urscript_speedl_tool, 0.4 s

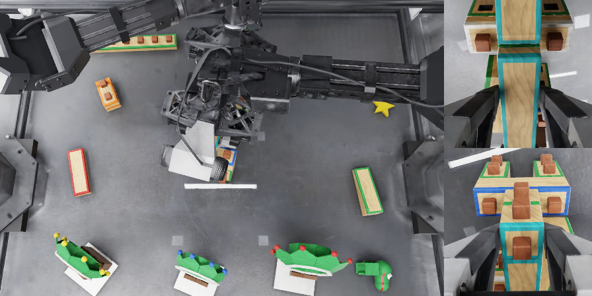R -18 657 211, -3 99 -10, -97 0 24, 31. L 9 672 316, -9 92 -38, 97 0 -25, 31. Camera 806, 0 96 29, 100 0 0

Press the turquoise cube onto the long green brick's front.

speedl(in_tool([0.010, 0.002, -0.014, -0.03, 0.07, 0.01]), a=5) # right
rq_move(68) # right
speedl(in_tool([0.000, 0.000, 0.000, 0.00, 0.00, 0.00]), a=5) # left
rq_move(255) # left
